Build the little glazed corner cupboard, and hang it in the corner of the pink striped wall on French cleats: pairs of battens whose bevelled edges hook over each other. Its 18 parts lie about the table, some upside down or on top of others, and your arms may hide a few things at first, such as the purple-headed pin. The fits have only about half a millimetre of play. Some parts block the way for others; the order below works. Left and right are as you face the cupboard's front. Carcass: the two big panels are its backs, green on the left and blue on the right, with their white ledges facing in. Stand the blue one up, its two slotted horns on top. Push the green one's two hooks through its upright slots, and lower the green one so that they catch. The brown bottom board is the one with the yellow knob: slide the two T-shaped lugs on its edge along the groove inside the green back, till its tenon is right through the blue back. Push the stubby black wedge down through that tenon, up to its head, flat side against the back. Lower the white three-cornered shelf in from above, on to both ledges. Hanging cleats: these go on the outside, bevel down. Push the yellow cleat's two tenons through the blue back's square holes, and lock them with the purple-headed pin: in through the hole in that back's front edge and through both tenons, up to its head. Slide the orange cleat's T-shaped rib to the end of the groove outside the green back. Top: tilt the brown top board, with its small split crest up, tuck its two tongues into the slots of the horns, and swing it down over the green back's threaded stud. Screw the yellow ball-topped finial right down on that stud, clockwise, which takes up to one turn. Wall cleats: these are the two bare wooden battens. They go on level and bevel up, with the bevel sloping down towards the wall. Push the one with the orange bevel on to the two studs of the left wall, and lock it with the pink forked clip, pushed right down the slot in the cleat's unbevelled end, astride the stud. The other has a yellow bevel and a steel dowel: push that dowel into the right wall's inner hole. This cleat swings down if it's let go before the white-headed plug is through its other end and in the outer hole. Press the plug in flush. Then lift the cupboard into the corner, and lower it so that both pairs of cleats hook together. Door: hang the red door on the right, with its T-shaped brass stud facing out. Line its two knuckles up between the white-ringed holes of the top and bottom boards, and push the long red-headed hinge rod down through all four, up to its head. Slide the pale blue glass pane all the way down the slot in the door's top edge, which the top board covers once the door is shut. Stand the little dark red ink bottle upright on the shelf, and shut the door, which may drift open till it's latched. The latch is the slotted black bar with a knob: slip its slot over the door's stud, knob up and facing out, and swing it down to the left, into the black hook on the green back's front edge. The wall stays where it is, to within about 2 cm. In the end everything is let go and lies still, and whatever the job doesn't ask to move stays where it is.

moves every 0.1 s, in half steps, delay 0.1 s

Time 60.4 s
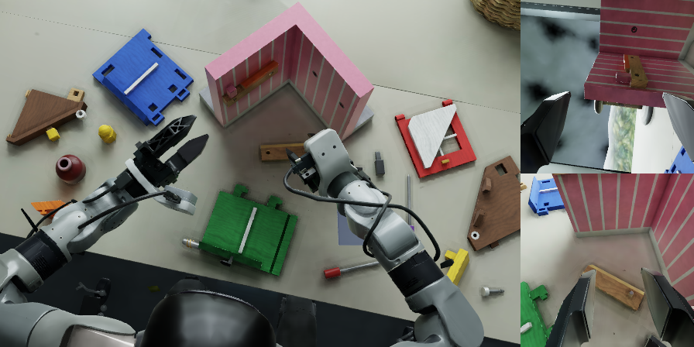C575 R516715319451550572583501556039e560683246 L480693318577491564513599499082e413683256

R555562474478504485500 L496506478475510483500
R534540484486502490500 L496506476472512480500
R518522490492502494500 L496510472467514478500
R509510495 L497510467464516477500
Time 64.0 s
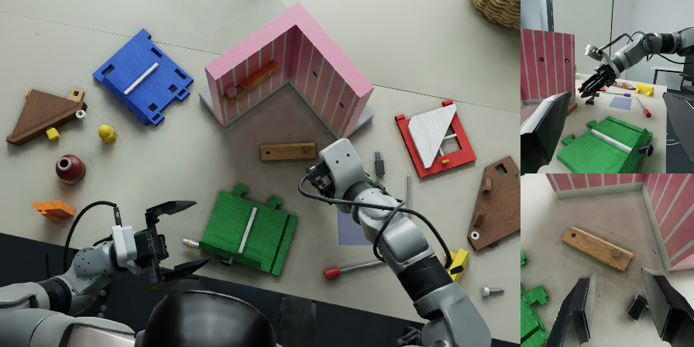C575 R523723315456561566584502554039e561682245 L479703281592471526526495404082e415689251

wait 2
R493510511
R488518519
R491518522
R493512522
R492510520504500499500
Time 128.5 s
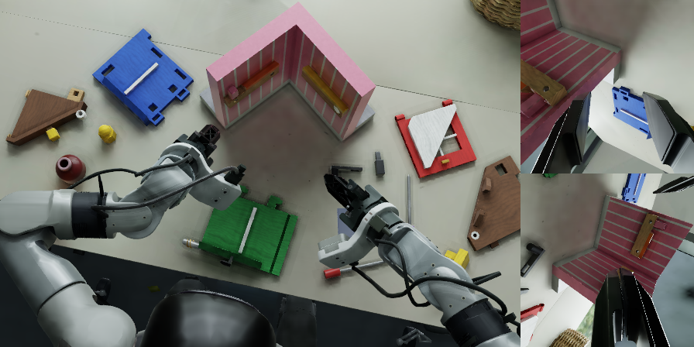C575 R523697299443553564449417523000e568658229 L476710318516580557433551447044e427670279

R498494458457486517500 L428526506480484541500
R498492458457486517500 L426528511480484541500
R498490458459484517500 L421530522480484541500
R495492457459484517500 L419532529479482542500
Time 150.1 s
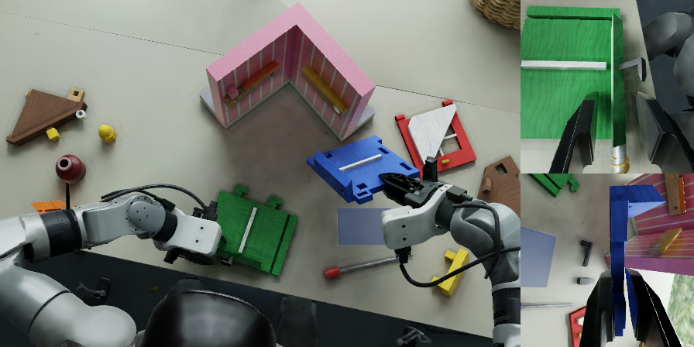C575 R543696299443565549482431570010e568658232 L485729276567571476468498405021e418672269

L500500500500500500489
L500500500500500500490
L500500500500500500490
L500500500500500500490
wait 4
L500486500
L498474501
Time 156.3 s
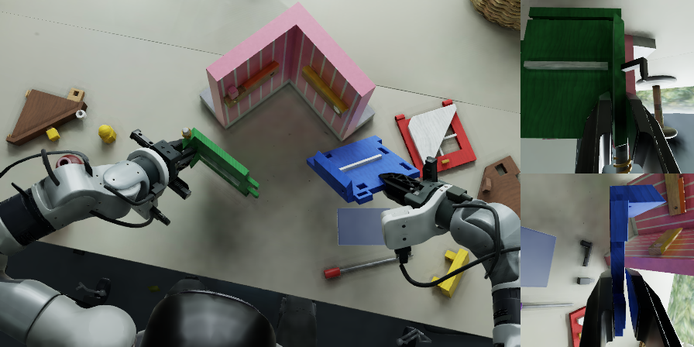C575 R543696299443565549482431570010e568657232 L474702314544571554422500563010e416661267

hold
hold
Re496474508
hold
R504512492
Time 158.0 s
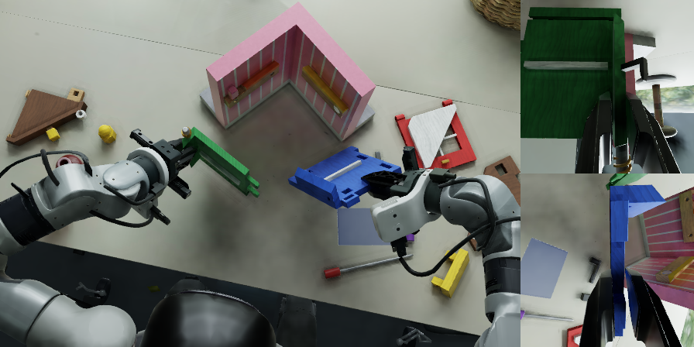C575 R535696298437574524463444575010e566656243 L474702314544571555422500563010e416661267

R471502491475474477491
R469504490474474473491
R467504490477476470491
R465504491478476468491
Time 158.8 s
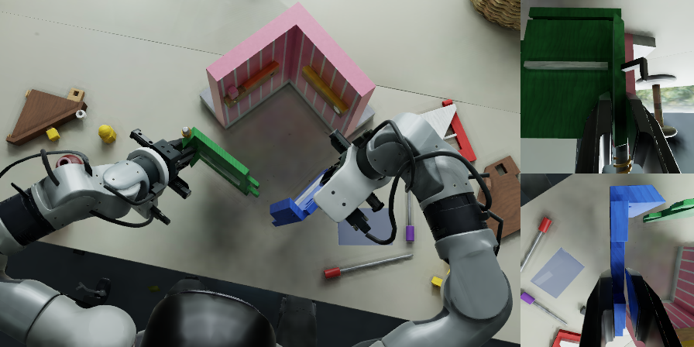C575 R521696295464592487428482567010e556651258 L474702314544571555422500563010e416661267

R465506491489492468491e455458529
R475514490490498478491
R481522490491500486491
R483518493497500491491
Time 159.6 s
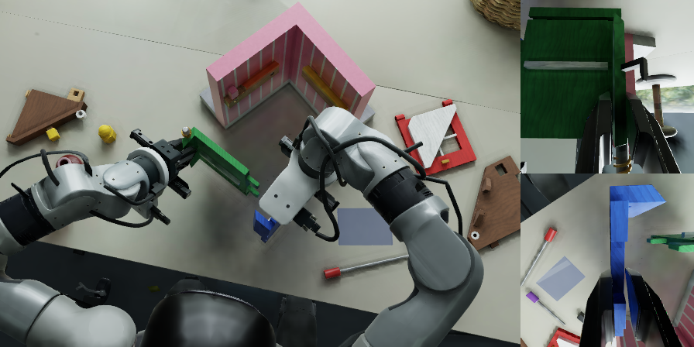C575 R511699293481596481423497564010e547646265 L474702314544571555422500563010e416661267

R492512494498500494491
R493508498500500494491
R498504501
hold
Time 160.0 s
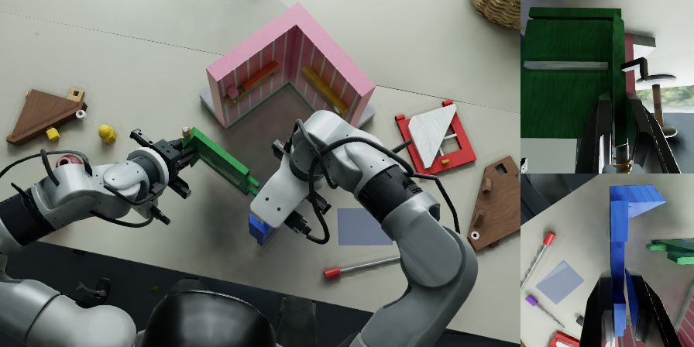C575 R510701292482596479423499564010e546645265 L474702314544571555422500563010e416661267

R505500502
R505498502
R503498503
R503500503
R503500503
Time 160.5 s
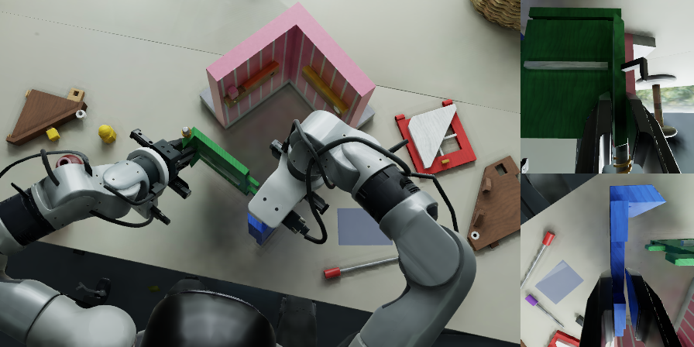C575 R509701292482596480423499564010e545644265 L474702314544571555422500563010e416661267

hold
hold
hold
hold
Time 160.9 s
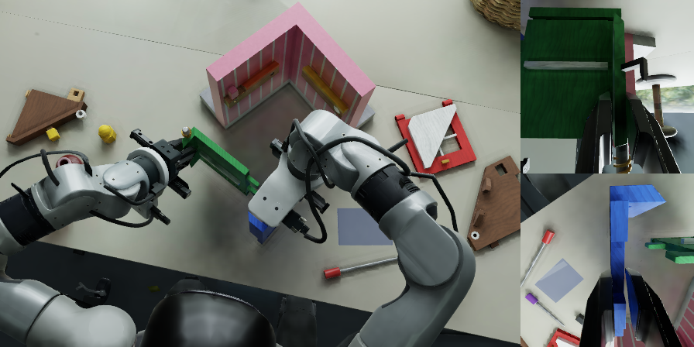C575 R510701293483597480423499564010e545644265 L474702314544571555422500563010e416661267

R500504500
R499508498
R499512498
R501514496
R501516497
R501516497
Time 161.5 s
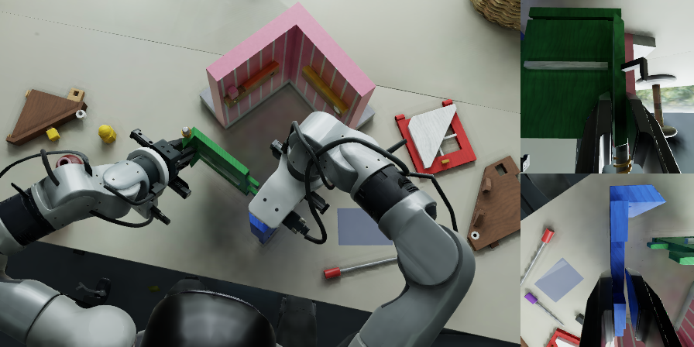C575 R510702293484597481423500564010e545645266 L474702314544571555422500563010e416661267

R499512498
R499506498e494496502
R499504498e494494502
R501504497
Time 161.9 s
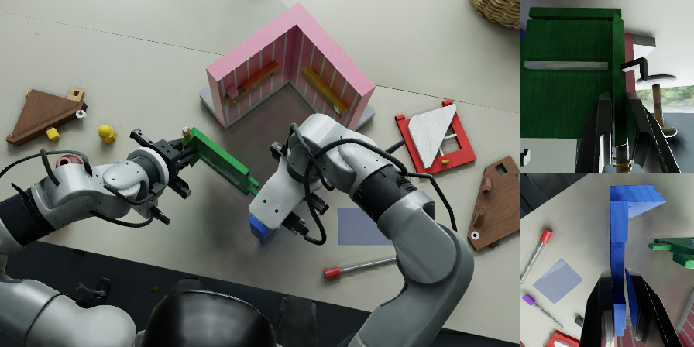C575 R510703293484597481423500563010e545645266 L474702314544571555422500563010e416661267

R501504497
R499504498
R499504498
R499504498
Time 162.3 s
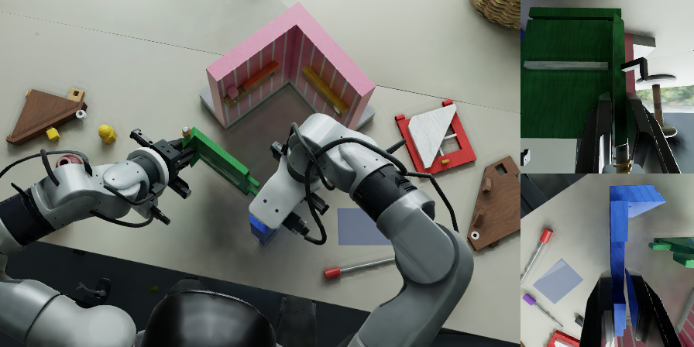C575 R510703293484597481423500564010e545644266 L474702314544571555422500563010e416661267

R499502496
R499502496
hold
hold
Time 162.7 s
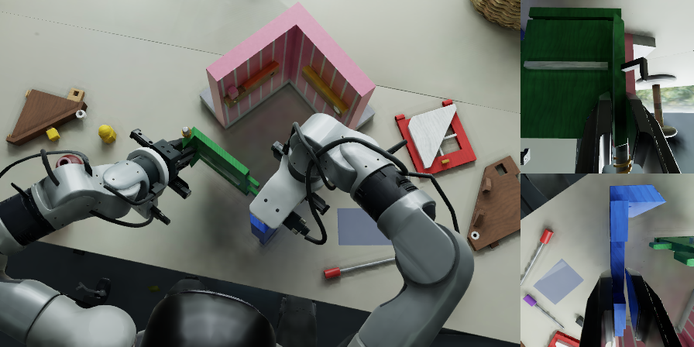C575 R510703293483597481423500564010e545644266 L474702314544571555422500563010e416661268

hold
L502506523
L501512546
L526514544501502502490
L541514526
L552512509
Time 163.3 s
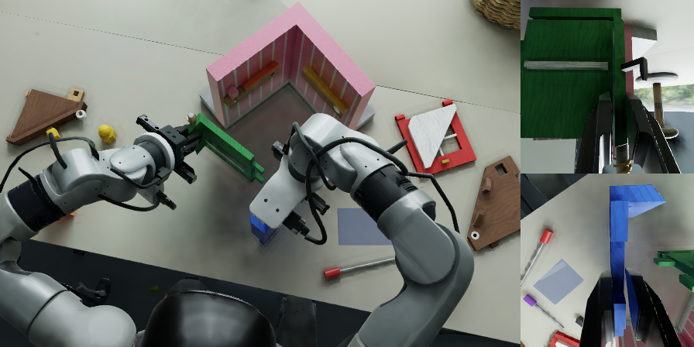C575 R510703293483597481423500564010e545644266 L479703320547570554424500565010e420664272

L541512507
L525510504
L521510499
L518510498
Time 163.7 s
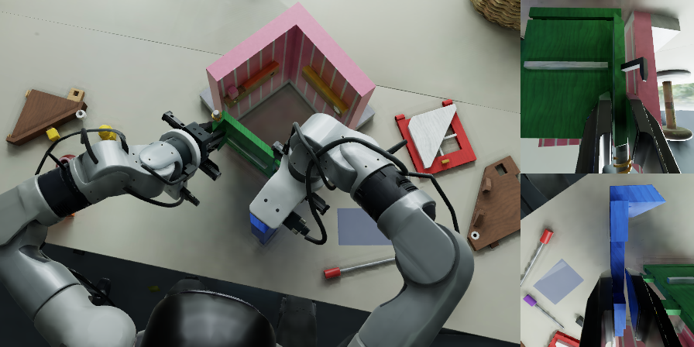C575 R510703293483597481423500564010e545644266 L484704322545570555423499564010e424667277

L524510496
L522506496
L518506498
L518506496
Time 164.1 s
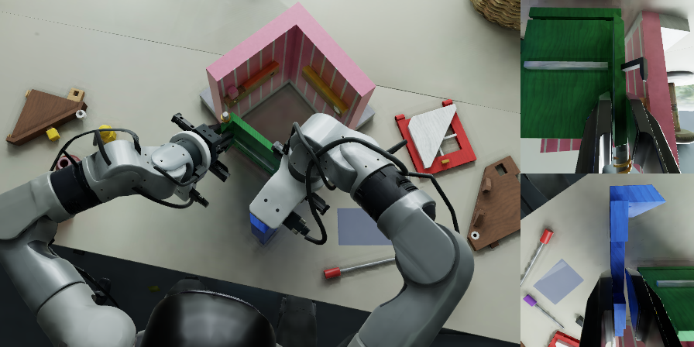C575 R510703293483597481423500564010e545644266 L488705321545571555423499564010e427668279

L518506498
L518504498
L512502498
L506500498
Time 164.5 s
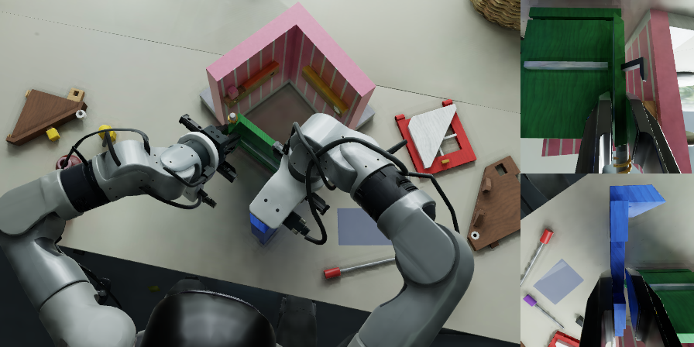C575 R510703293483597481423500564010e545644266 L490706321544571555423499564010e429669280

L504500499
L503500497
L503500497
L505500496
L503500497
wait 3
L504498499502502499490
L503498497
hold
hold
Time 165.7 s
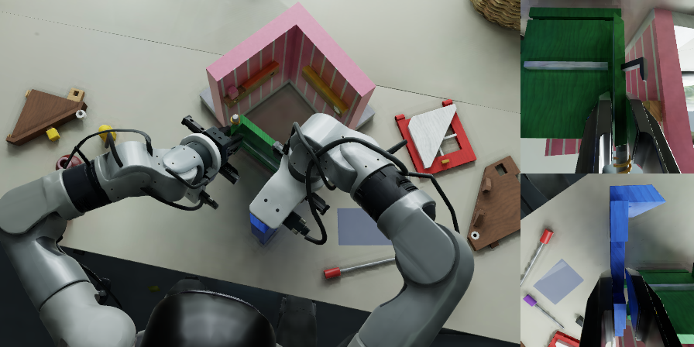C575 R510703293483597481423500564010e545644266 L491706320545570555423499564010e429669281

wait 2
L500500500
L504500499
L505500496
L507500495
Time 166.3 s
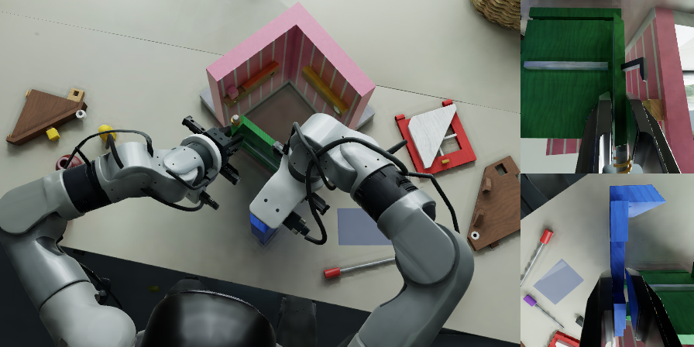C575 R510703293483597481423500564010e545644266 L492706320545570555423498564010e429669281

L506500494
L508500493
L508500493
L508502493
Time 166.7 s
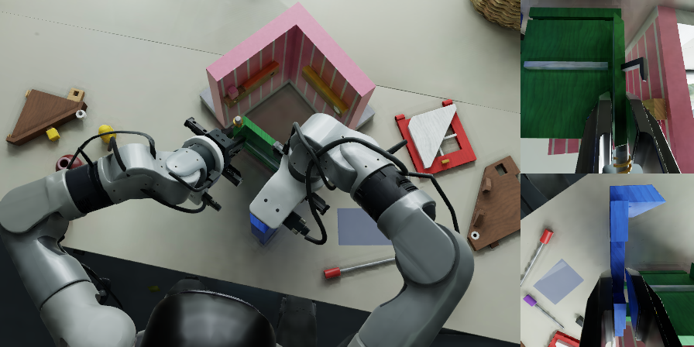C575 R510703293483597481423500564010e545644266 L492706320545570556423498564010e429670281

L506500494
L507500495
L505500496
L505500496
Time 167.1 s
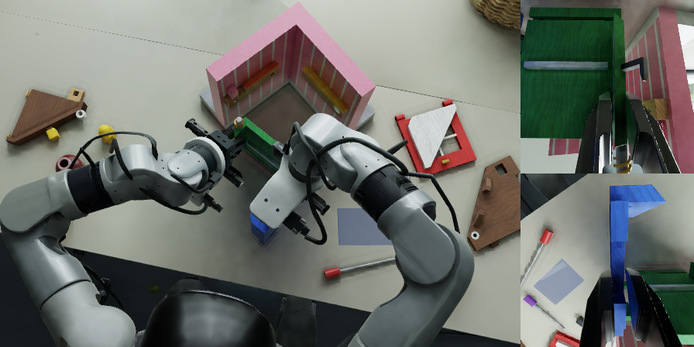C575 R510703293483597481424500564010e545644266 L492706320544570556423498564010e430670281

L505500496
L505500496
L505500496
L505500496
L503500497
L503500497
L504500499
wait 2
L493498505
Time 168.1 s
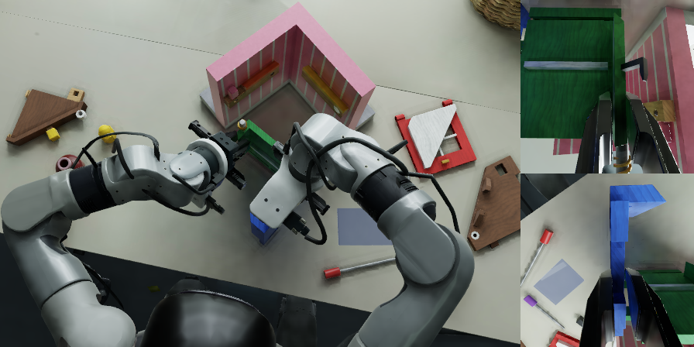C575 R510703293483597481424500565010e545644266 L494706319546570554424499565010e430670281

L493498505
L500500500500500500490
L507502495
L508502493
L510502492
L509502490
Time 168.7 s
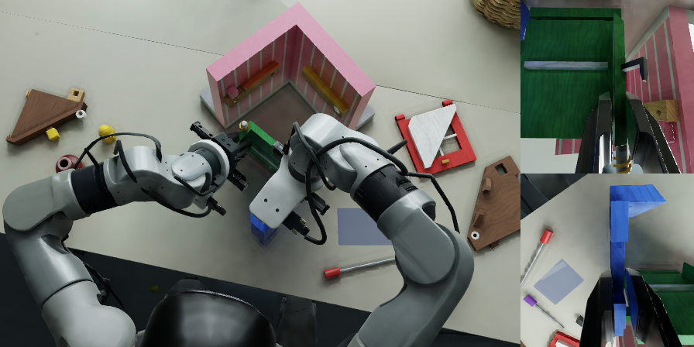C575 R510703293483597481423500564010e545644266 L494706318546570555424499565010e431670282

L511504490498502501490
L511502490
L506502494
L503502497
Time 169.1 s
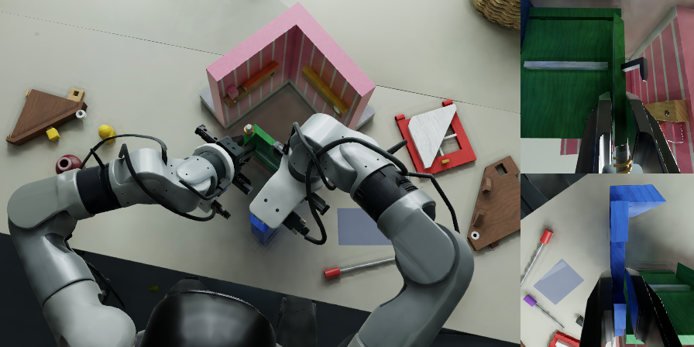C575 R510703293483597481423500564010e545644266 L496706317546570554424499565010e432671282

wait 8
L499504498
L497508499
L499512498
L499514498
L499516498
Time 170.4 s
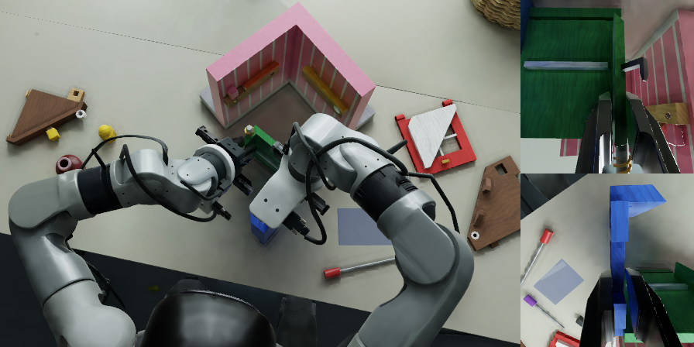C575 R510703293483597481423500564010e545644266 L496707316546571554424500565010e432671282

L499516498501500502490
L499512498
L501508497
L501506497
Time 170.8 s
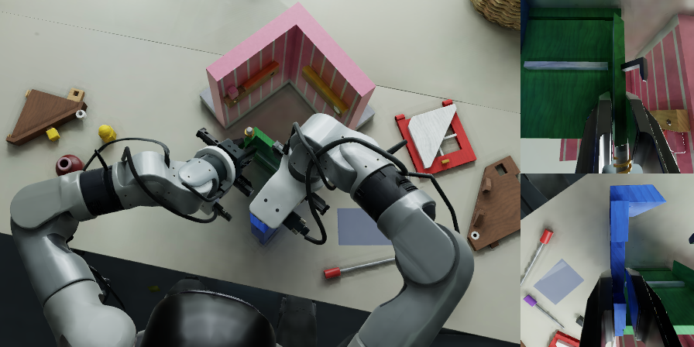C575 R510703293484597481424500565010e545644266 L496708316546571554424500565010e432672282

L499506498
L499506498
L499506498
L499504498
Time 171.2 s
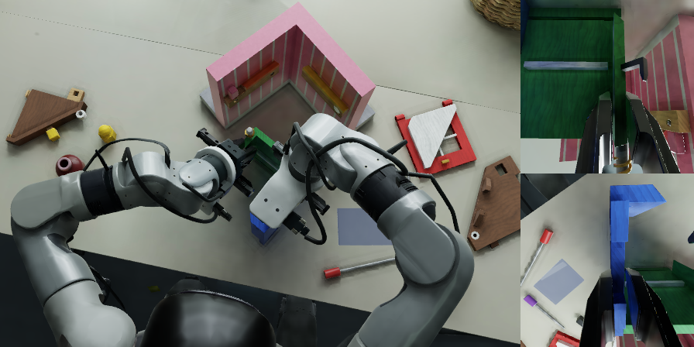C575 R510703293484597481424500565010e545644266 L496709316546571554424500565010e432672282

L499504498
hold
hold
L499502498498500501536
L499502498498500501536
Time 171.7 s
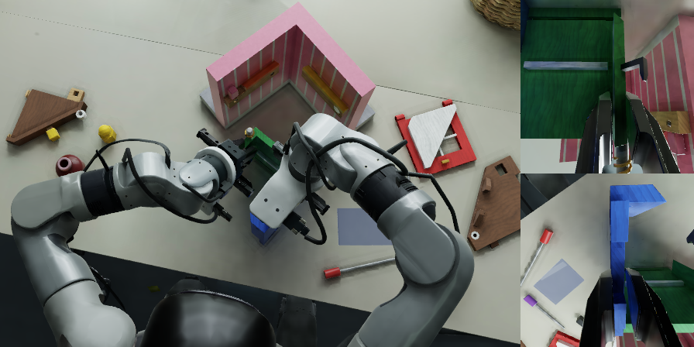C575 R510703293484597481424500564010e545644266 L496709316546571554424499565013e432672282

L498498501500500500528
L494496506502498499508
L496498506
L497498503
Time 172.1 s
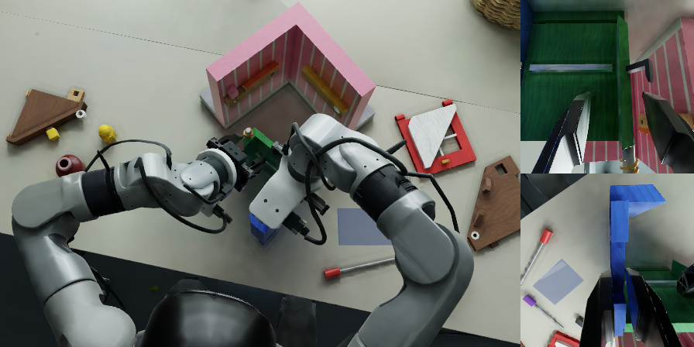C575 R510703293484597481423500564010e545644266 L497709315546571553425499566044e432672282

L499496503
L499496503
L499496503
L491482493
L481470481
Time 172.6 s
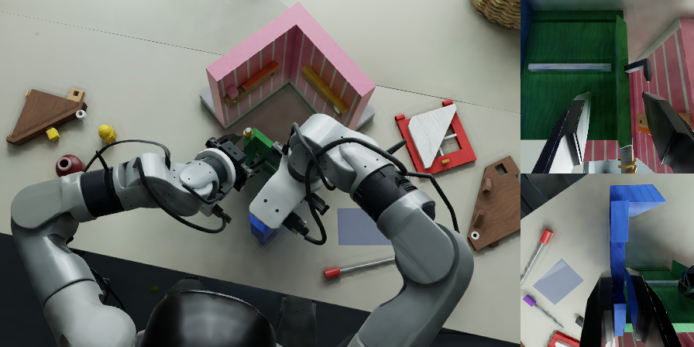C575 R510703293484597481423500564010e545644266 L496709316546571554424499566044e431672282

L475462471
L478460463
L489472474
L498486484
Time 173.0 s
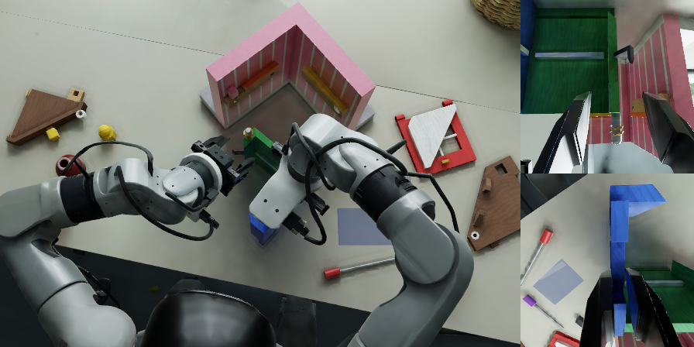C575 R510703293484597481423500564010e545644266 L492703312545570555424498565044e427669280

L502498493
hold
hold
hold
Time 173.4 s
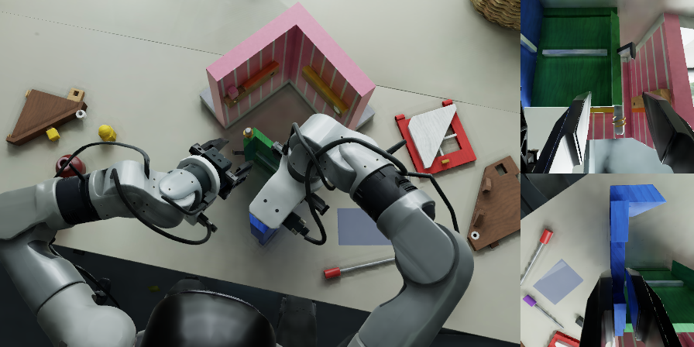C575 R510703293484597481423500564010e545644266 L492702311546570555424499565044e426668279

L497498499493498486500
L494496500486496473500
L494492502480496462500
L499486503480498461500
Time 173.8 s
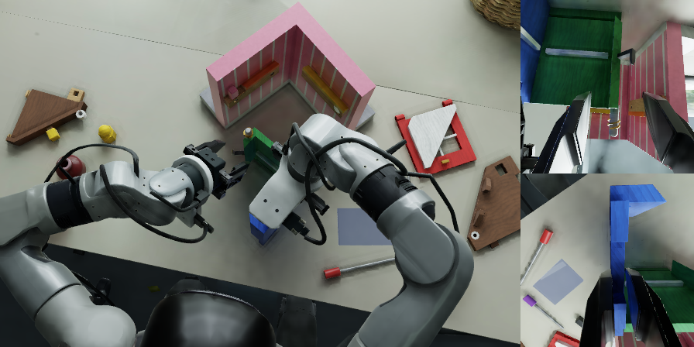C575 R510703293484597481423500564010e545644266 L490702310551569551424510564044e424668277

L499486503478498461500
L497486503478498461500
L498488501475498460500
L494488502475496460500
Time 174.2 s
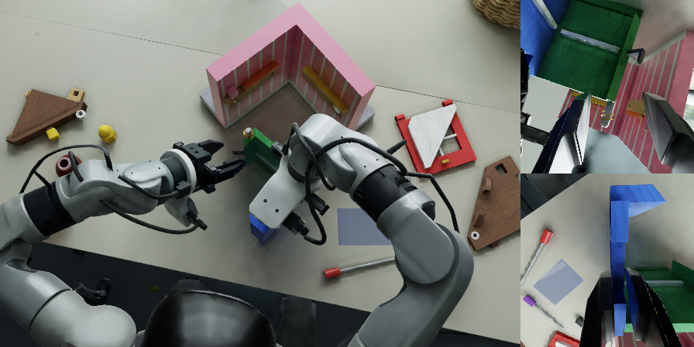C575 R510703293484597481423500564010e545644266 L489701310567561541429538559044e418668271

L494488502477496459500
L492488503479494459500
L493488505479494459500
L491488505479494459500
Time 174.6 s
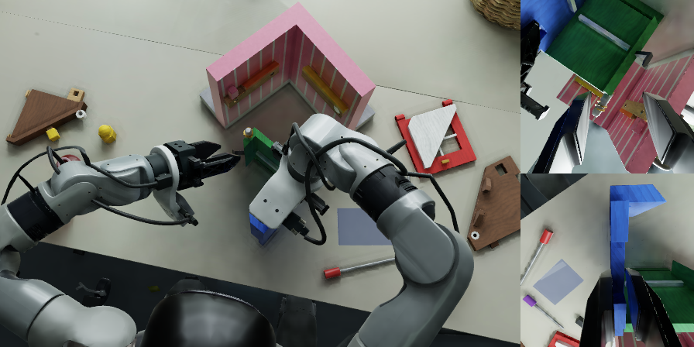C575 R510703293484597481423500564010e545644266 L488700310579550536439561550044e416669267

L489488506481494458500
L487490507481492458500
L489490506481492458500
L487490507481490458500
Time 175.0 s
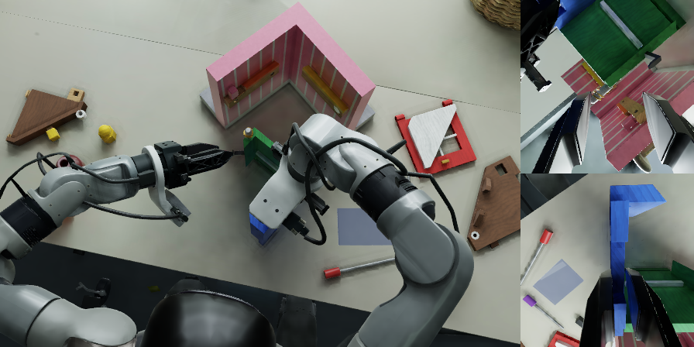C575 R510703293484597481423500564010e545644266 L487699310587536534452578541044e414670265

L487490505481490458500
L487490505481490458500
L485490505483490457500
L485492505483488459500
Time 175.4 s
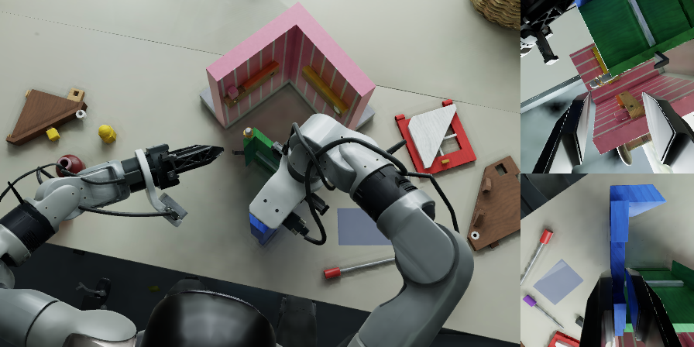C575 R510703293484597481423500564010e545644266 L485698311592518535471591529044e413673262

L483494506482488460500
L483494506482486460500
L481494507481486458500
L480496505483486457500
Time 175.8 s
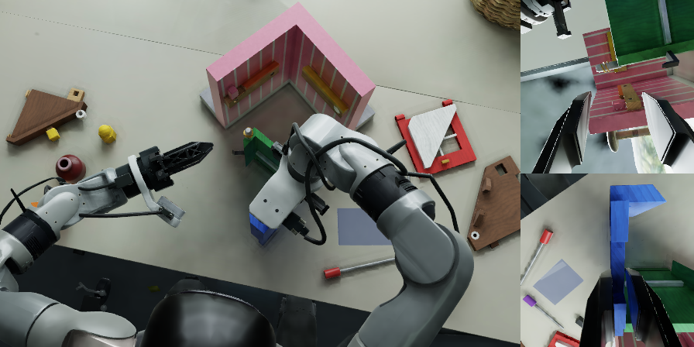C575 R510703293484597481423500564010e545644266 L482697312591500541492598518044e413677261

L479496505483484459500
L478500504482484460500
L479500505482484462500
L479498505482484460500
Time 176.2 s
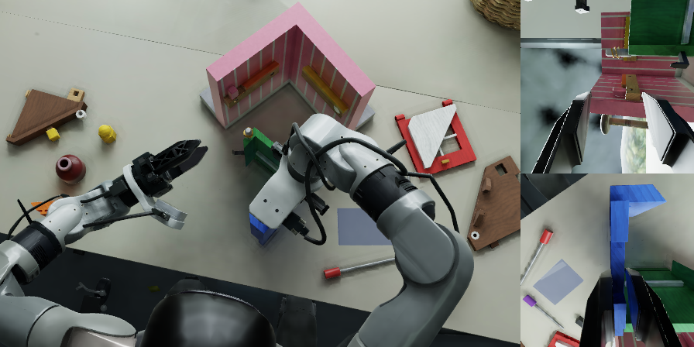C575 R510703293484597481423500564010e545644266 L479696312584481551517598508044e414682258

L478500504482482462500
L476502504482482462500
L476502504483482464500
L478502504484484466500e507530478
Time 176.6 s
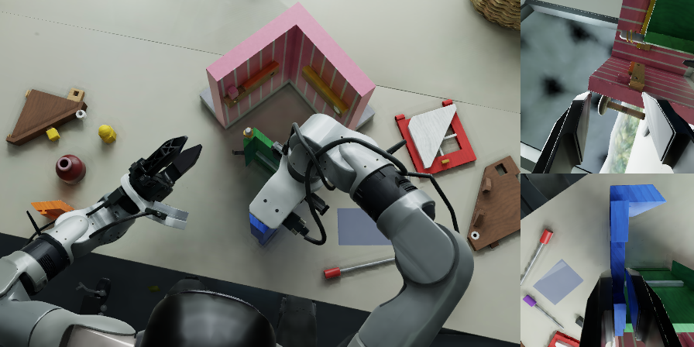C575 R510703293484597481423500564010e545644266 L476696314574470560536593503044e415686256

L482504502487486475500e506524481
L484500502489486474500
L484500502489486474500
L487502498487488475500
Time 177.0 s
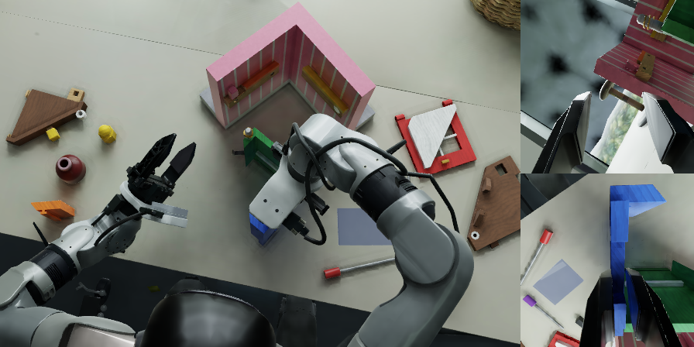C575 R510703293484597481423500564010e545644266 L472696315561463570552585500044e416690253

L491504499491494486500
L497504497495498493500
L501504496
L501504496
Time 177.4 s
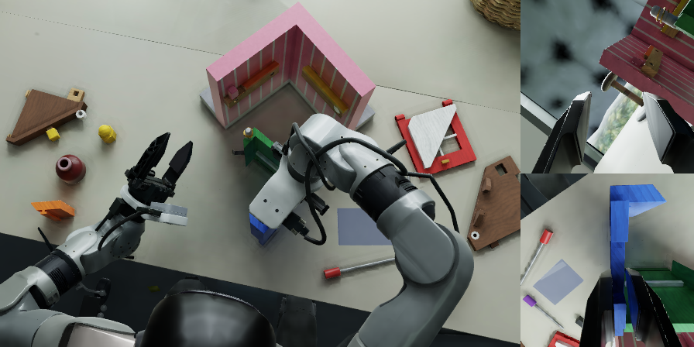C575 R510703293484597481423500564010e545644266 L471696315556461573557582500044e417691252

L502504495
L502504495
L502504495
L502504495
L501504496
hold
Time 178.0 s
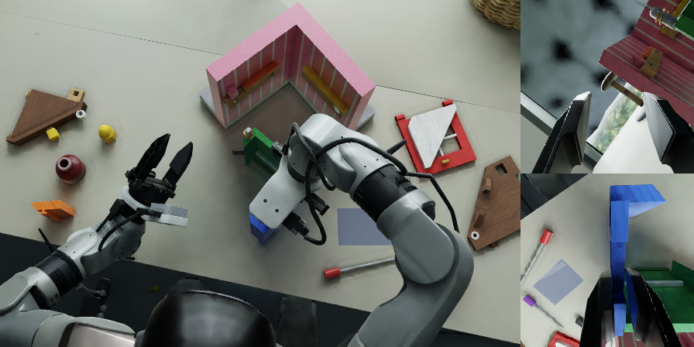C575 R510703293484597481423500564010e545644266 L471696315556461573558582499044e417692251

hold
L492502501493492487500
L482502504488484477500
L475502507482478468500
L472500510484478467500
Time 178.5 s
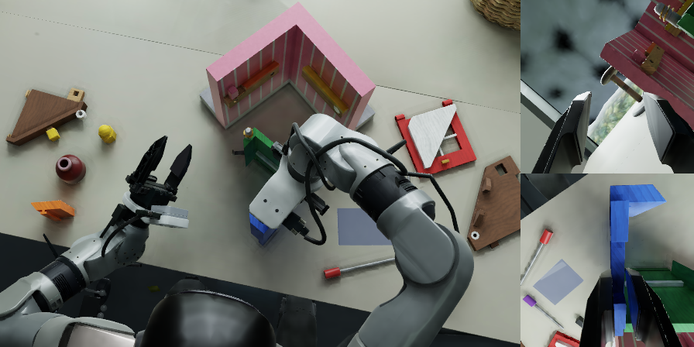C575 R510703293484597481423500564010e545644266 L470697314549461578565576498044e417693250

L472500510484476467500
L471502508484476467500
L469502509482476468500
L467502509480476469500
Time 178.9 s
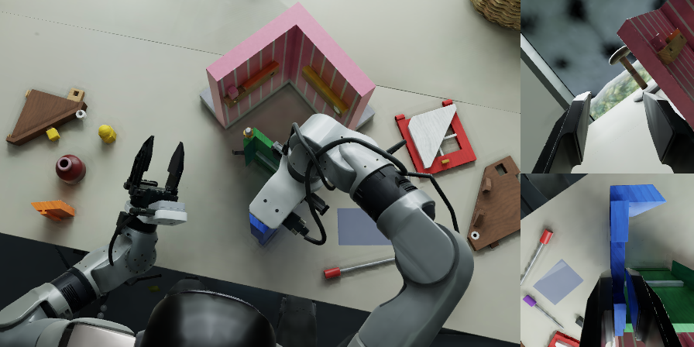C575 R510703293484597481423500564010e545644266 L465698316529462588579562500044e419697247

L467502509480474469500
L468504507480474469500
L468506507479474471500
L467506508479476471500
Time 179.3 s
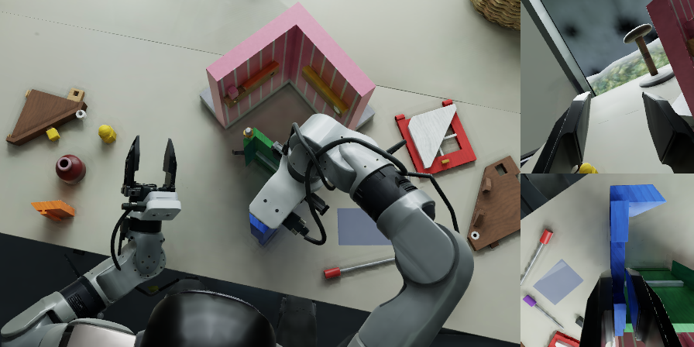C575 R510703293484597481423500564010e545644266 L459700317506471596589544508044e422700244

L467508508477476472500
L466508506477476472500
L466510506475476473500
L464510506476476474500
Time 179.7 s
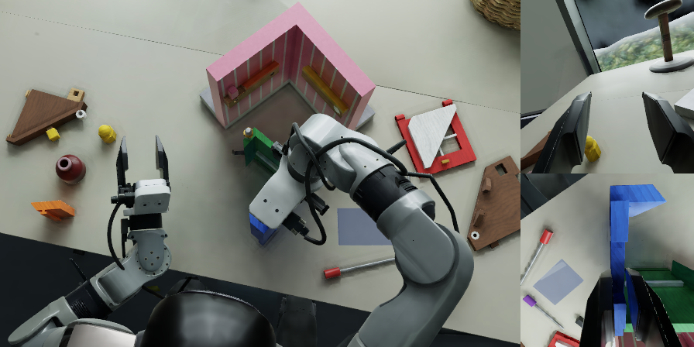C575 R510703293484597481423500564010e545644266 L454701318490484598594531515044e424701242

L464512506474476475500
L462512507474476475500
L462512507472478474500
L462512507472478476500
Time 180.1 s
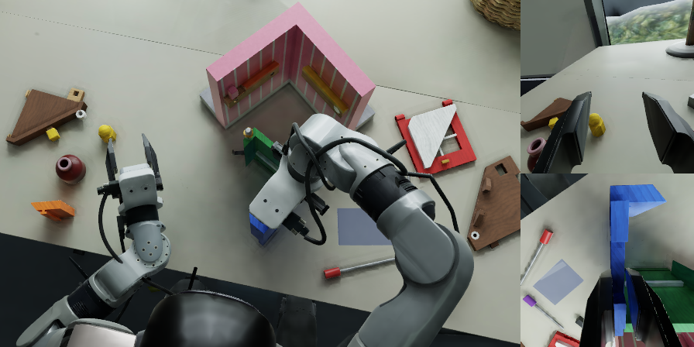C575 R510703293484597481423500564010e545644266 L447705320473506596595518526044e426703243

L460512508470480476500
L460516506470480476500
L458518506469482477500e514506521
L458520506468482475500
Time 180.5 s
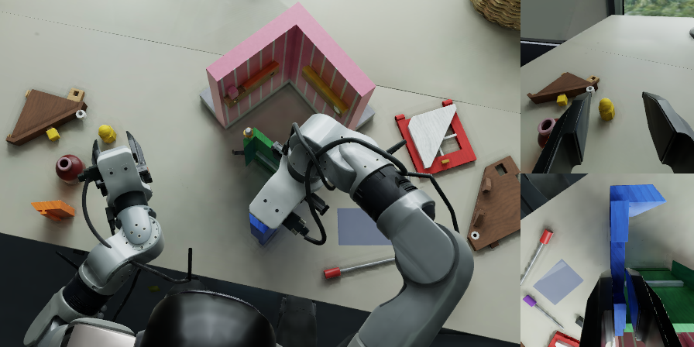C575 R510703293484597481423500564010e545644266 L440708321464528589593510535044e428704246

L454520508466482476500
L451524507464484477500
L449528505464486477500
L447528506464488477500
